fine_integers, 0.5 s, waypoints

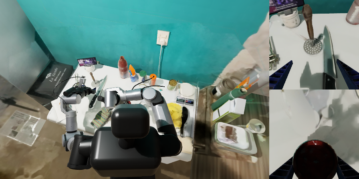R 361 14 82, 27 -38 -89, -81 -58 0, 74. L 533 327 101, 77 -21 -60, -27 -96 -1, 103. Camera -122 -38 1167, 50 -1 -87, -2 -100 0
36139,1382,8217,25401,-13017,6254,7395,53288,32709,10117,26891,-3735,13418,10340

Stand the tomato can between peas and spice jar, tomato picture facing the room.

36048,1361,11457,25394,-13013,6194,3361,53288,32709,10117,26891,-3735,13418,10340
